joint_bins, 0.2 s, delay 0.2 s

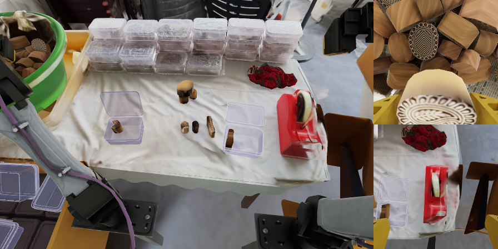R joints -12 78 98 -82 -6 -10, 284 -270 304, 48 1 -88, 1 -100 -1, 93. L joints 50 125 142 -86 0 29, 305 595 236, 23 28 -93, 38 -91 -18, 62. Camera -83 7 548, 57 11 -82, 11 -99 -5

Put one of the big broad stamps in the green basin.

128 128 128 128 128 128 255 128 128 127 128 128 128 59
